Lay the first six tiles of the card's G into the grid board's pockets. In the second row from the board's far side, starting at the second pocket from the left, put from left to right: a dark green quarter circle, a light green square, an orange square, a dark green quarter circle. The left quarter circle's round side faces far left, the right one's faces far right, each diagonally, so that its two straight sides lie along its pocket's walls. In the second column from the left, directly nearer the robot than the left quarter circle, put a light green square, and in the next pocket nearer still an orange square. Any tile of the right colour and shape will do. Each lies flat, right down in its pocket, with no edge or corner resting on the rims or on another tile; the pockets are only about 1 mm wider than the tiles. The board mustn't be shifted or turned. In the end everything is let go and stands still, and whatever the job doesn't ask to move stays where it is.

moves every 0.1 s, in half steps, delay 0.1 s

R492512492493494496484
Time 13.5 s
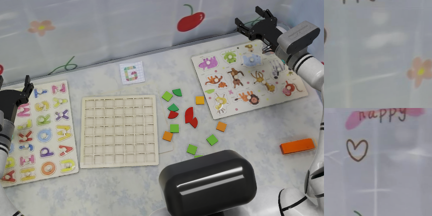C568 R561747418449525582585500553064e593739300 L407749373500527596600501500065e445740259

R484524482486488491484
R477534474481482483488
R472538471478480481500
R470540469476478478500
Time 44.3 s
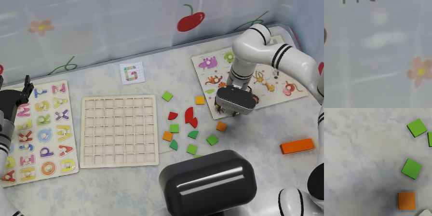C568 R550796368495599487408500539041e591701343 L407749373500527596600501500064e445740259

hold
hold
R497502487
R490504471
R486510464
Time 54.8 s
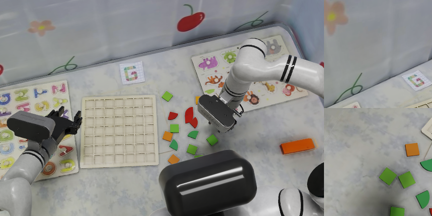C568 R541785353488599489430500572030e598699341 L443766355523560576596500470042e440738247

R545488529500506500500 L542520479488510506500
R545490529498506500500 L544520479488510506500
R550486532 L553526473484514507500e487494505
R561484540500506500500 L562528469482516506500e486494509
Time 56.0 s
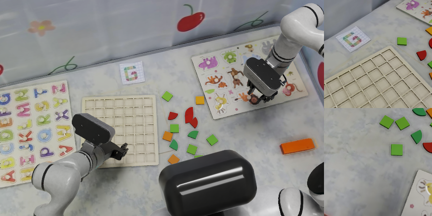C568 R570778372487599489437500577030e609693337 L473782339530583547585500447042e438737254

R537484529 L546516480490510506500
R531486526 L543518481490510506500e495494532
R535486526500502502500 L551526475488512509500e495492540
R540486532500506500500 L558528472487516511500
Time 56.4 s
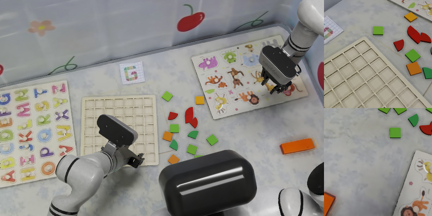C568 R579776378487599490439500579030e609691338 L484787333529588537580499440042e440738261

R526488522 L541518481492510508500
R517490516 L539516482497504503500
R515492514 L537518482e497498505
R513492513500502502500 L539516480e490494508
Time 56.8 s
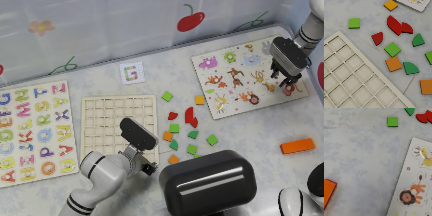C568 R585774382487599490441500580030e607689339 L493791328526591531577500436042e443738265

R508494510 L527512490
R505494507 L522510493
R499496504 L520508492
L516508493e487490513
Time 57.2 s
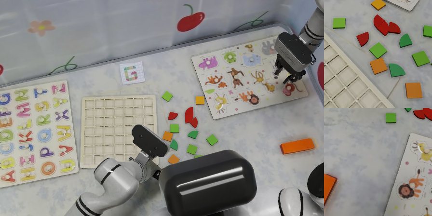C568 R587774384486599490442500581030e605689340 L499794326526591531576500435042e443738266

L513506495e479486520
L509506496
L510506494
L512506494
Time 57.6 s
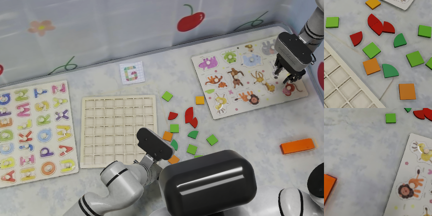C568 R587774384486598490441500581030e605689340 L501795324526591531576500436042e441737268

L509504496e488490516
L504502499e486488517
hold
hold
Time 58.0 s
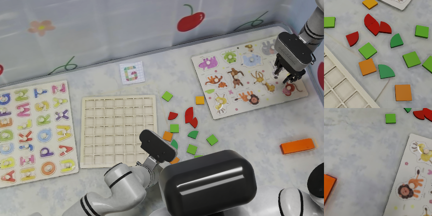C568 R587774384486598490441500581030e605689340 L503795324526591531577500436042e440736270

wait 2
L508504510
L516506518
L525506524
L525508524e506490536
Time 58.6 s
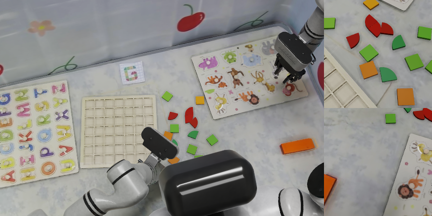C568 R587774384486598490441500581030e605689340 L504797326526592531577500436042e441736272

L520506521500498500500e500486537
L512504517
L511504513
L512506509
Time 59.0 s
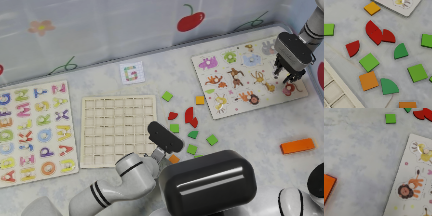C568 R587774384486598490441500581030e605689340 L507798330525592531577500437042e443734278

L510508509e494488519
L508510508e491484523
L504508509
L503504505
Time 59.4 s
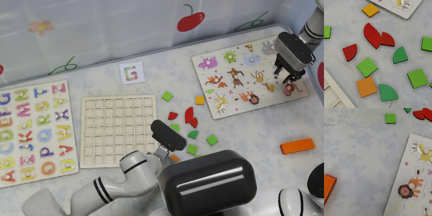C568 R587774384486598490441500581030e605689340 L509800332526592531577500437042e443732281

hold
hold
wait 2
L500504500
L500506500
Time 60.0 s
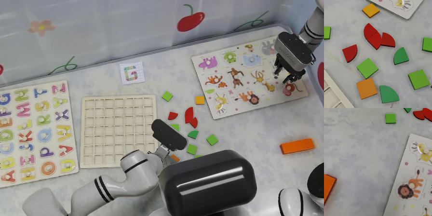C568 R587774384486598490441500581030e605689340 L510800332526592531577500437042e443732281

L500506500
L500506500
L500504500e487488513
L498504500e484484515
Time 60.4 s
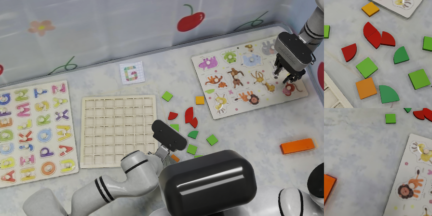C568 R587774384486598490441500581030e605689340 L510802332526592531578499437042e443732281

L495502503
L498504502
hold
L500504500
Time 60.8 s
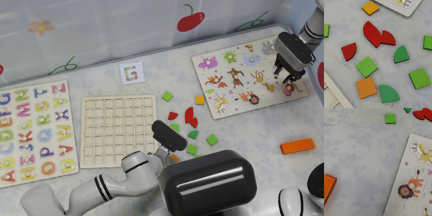C568 R587774384486598490441500581030e605689340 L510802332526592531577500437042e442730283

L500504500e490488510
L500500500
L500500500
hold
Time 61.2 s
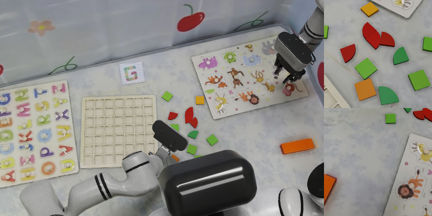C568 R587774384486598490441500581030e605689340 L510802332526591531577500436042e441729285

hold
L498500500500498498495
L498500500500498498495e500506490
L498500500500500500493
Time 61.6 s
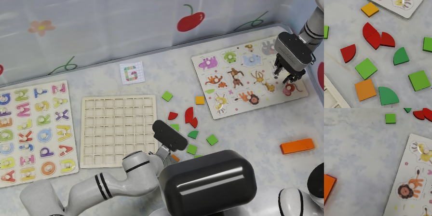C568 R587774384486598490441500581030e605689340 L510802332526591531578500437040e441729285

L500500500500500500493
L500500500500500500493
L500500500500500500493
L500500500500500500493
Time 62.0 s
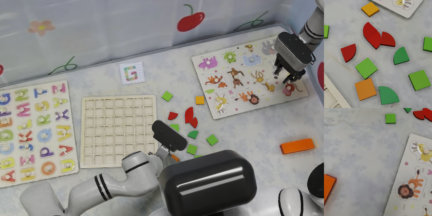C568 R587774384486598490441500581030e605689340 L510802332526591531578499437030e441730284

L500500500500500500493
L500500500500500500493
L498500500500500500493
L498500500500500500493
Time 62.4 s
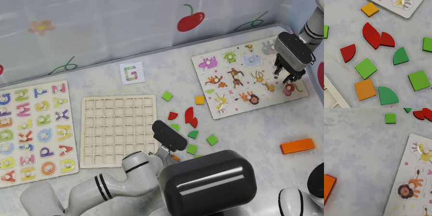C568 R587774384486598490441500581030e605689340 L510802332526591531578499437024e441730284

L498500502500500500495
L500500502500500500506
hold
hold
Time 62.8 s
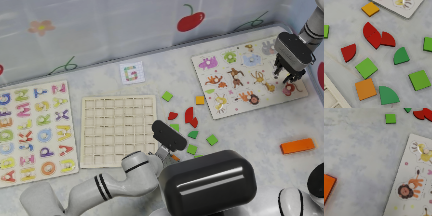C568 R587774384486598490441500581030e605689340 L510802332526591531578499437024e441730284

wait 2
L498486500
L496472501500498500500
L473468519498484502500
L450474532493472503500
L459484526495482503500e490482518
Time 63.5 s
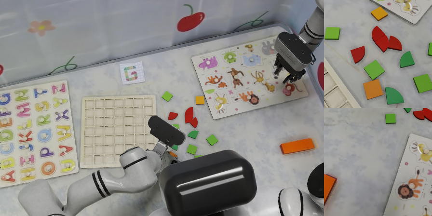C568 R587774384486598490441500581030e605689340 L507797334524592532582498443024e441729286

L459494526493482503500e486482515
L447498533492474500500
L445500535494474501500
L446502531494474501500
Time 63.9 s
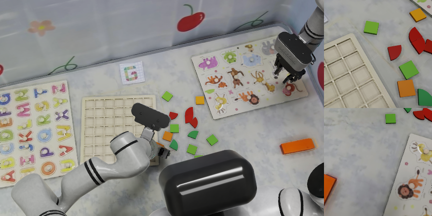C568 R587774384486598490441500581030e605689340 L498796341518593531590496457024e439726288

L443500536492472500500
L447500533494476501500
L448498531494476501500
L443500534492472498500
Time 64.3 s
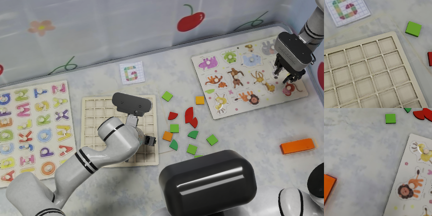C568 R587774384486598490441500581030e605689340 L487796347513595529597494474024e437724290

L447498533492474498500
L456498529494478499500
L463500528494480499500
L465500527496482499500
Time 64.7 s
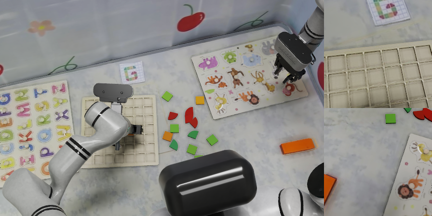C568 R587774384486598490441500581030e605689340 L476796354509596525600492494024e437721292

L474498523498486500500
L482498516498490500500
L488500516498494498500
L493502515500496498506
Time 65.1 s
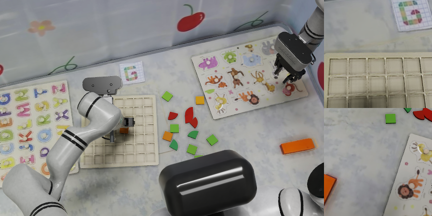C568 R587774384486598490441500581030e605689340 L472797357508597524600492501020e437720294

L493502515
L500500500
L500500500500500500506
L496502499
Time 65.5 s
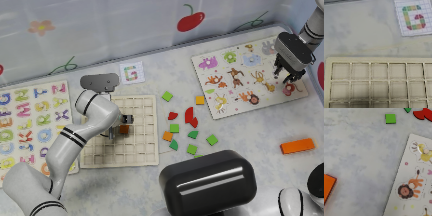C568 R587774384486598490441500581030e605689340 L472797359508597525600491503016e438719295

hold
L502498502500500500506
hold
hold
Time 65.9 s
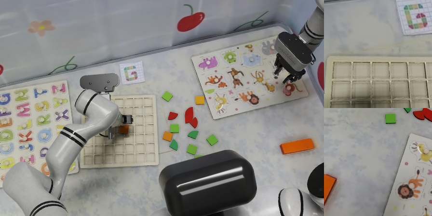C568 R587774384486598490441500581030e605689340 L471797359508597524600491503011e438719295

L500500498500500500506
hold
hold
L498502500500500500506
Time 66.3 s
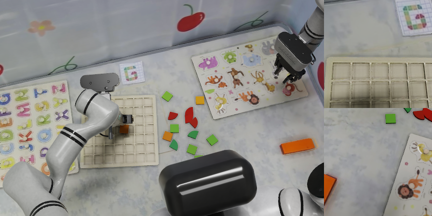C568 R587774384486598490441500581030e605689340 L472797359508597524600491503007e438719295

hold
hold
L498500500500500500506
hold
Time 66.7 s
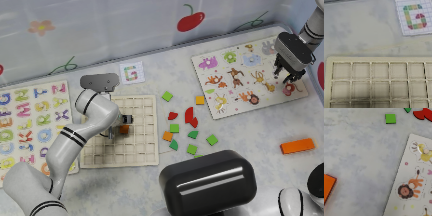C568 R587774384486598490441500581030e605689340 L471797359508597524600491503003e438719295

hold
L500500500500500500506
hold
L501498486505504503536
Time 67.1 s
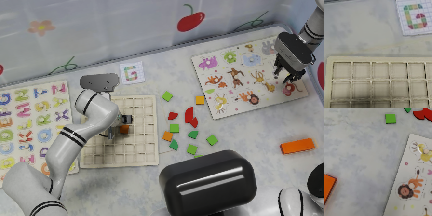C568 R587774384486598490441500581030e605689340 L471797359508597524600491503000e437720293

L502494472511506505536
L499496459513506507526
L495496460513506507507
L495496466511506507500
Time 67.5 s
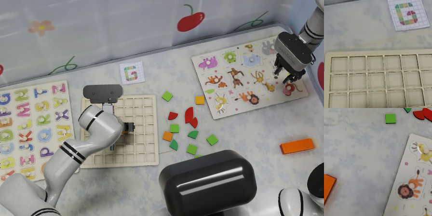C568 R587774384486598490441500581030e605689340 L473796354506595531600494498035e434722288

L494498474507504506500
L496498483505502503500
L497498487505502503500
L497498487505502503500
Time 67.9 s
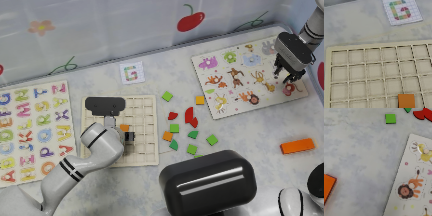C568 R587774384486598490441500581030e605689340 L473795349504593537600498494035e431725282

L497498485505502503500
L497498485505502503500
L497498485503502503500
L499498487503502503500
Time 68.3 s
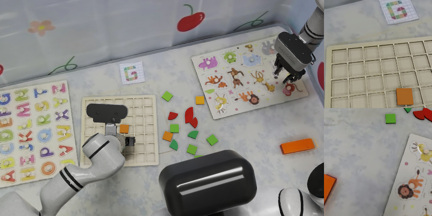C568 R587774384486598490441500581030e605689340 L473794346504592540600499492035e431726280

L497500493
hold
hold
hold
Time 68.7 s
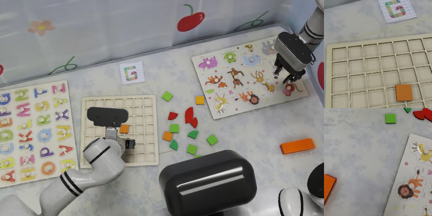C568 R587774384486598490441500581030e605689340 L473794345503591541600500492035e430726279

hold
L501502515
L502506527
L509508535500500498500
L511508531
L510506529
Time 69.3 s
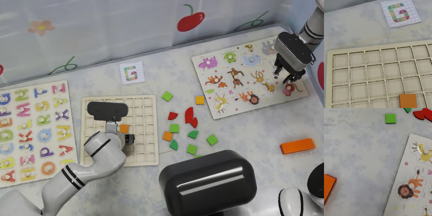C568 R587774384486598490441500581030e605689340 L472796350503591541600501492035e432726281

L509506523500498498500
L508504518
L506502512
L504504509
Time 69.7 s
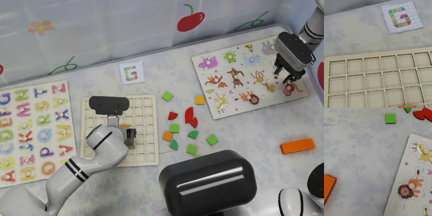C568 R587774384486598490441500581030e605689340 L473797354503591541600500494035e434726284

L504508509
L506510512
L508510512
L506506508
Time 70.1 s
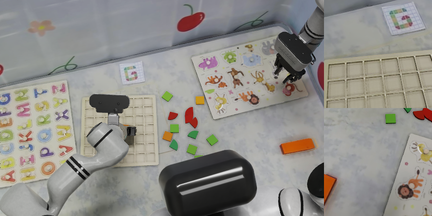C568 R587774384486598490441500581030e605689340 L473799356503591541600500494035e435726284

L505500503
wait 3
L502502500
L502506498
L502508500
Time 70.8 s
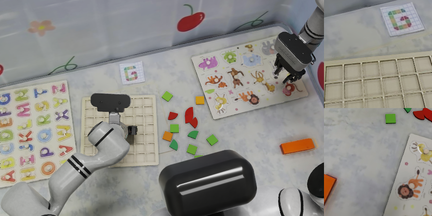C568 R587774384486598490441500581030e605689340 L474799356503591541600500493035e435726285

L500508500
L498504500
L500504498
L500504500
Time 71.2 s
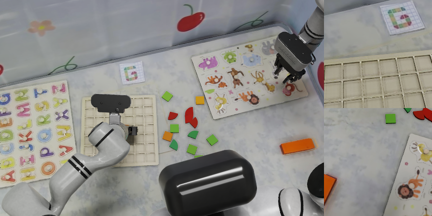C568 R587774384486598490441500581030e605689340 L474800356503591541600500493035e435726284

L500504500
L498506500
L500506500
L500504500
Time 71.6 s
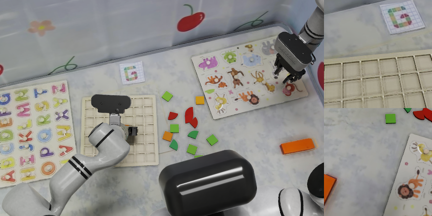C568 R587774384486598490441500581030e605689340 L474801356503591541600500493035e436727284

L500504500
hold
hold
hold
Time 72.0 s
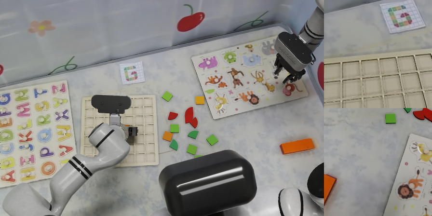C568 R587774384486598490441500581030e605689340 L474802356503591541600500493035e436727284

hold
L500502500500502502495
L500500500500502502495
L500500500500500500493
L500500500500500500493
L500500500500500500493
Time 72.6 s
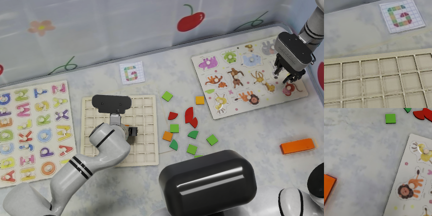C568 R587774384486598490441500581030e605689340 L474802356503591541600500493028e436727284

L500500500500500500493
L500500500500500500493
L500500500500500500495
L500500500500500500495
